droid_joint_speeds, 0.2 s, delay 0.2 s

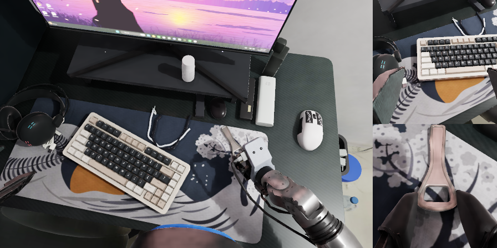R joints -17 -60 21 -31 62 44 -10, 274 -123 12, 63 42 -65, 55 -84 0, 37. L joints 42 67 89 -7 -40 50 -85, 163 338 225, 71 -42 -57, -49 -87 3, 82. Camera 90 11 670, 37 3 -93, 8 -100 0

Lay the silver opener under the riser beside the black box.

[-0.39, -0.17, -0.40, -0.25, 0.92, 0.53, -0.44, 1.00, 0.00, 0.00, 0.00, 0.00, 0.00, 0.00, 0.00, 0.00]
